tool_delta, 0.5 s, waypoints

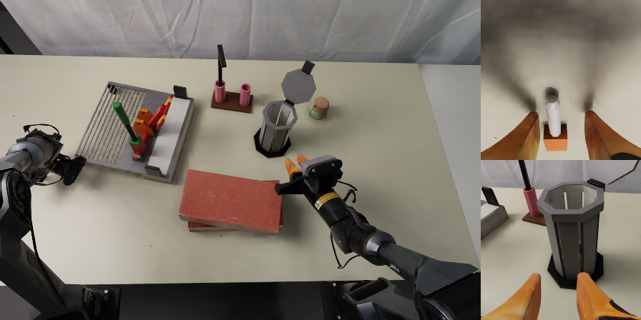R 167 704 317, -35 40 85, 94 14 32, 30. L -495 830 340, -48 87 14, -30 -1 -96, 38. Camera 847, 5 91 41, 100 -5 0

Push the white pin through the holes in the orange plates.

R500500500500500500501 L500496503501500499499
